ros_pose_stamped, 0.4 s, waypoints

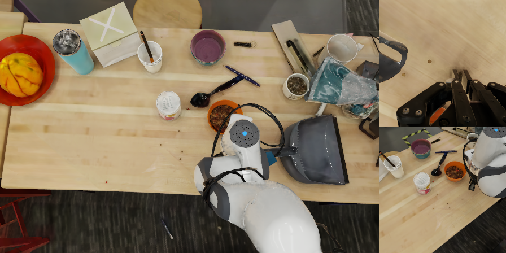R 462 17 14, 1 0 -100, -51 86 -1, 11. Camera 303 148 1130, 22 0 -98, -1 -100 0
pose: {position: {x: 0.4619, y: 0.0165, z: 0.0136}, orientation: {x: -0.262, y: 0.965, z: -0.002, w: 0.002}}
gripper: {position: 0.0110}

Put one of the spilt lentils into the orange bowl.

pose: {position: {x: 0.4627, y: 0.0164, z: 0.0411}, orientation: {x: -0.261, y: 0.965, z: 0.002, w: -0.002}}
gripper: {position: 0.0001}
